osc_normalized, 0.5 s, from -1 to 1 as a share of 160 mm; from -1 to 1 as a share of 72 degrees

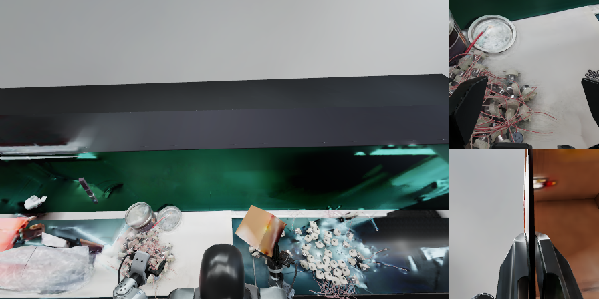R 207 -200 177, 72 3 70, 53 62 -57, 4. L 153 287 196, 76 -27 -59, -31 -95 3, 82. Camera -42 -5 1072, 66 1 -75, 0 -100 -2

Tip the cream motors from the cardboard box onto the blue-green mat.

[0.035, -0.062, 0.019, 0.019, 0.001, 0.011, 1.00, 0.000, 0.000, 0.000, 0.000, 0.000, 0.000, -1.00]
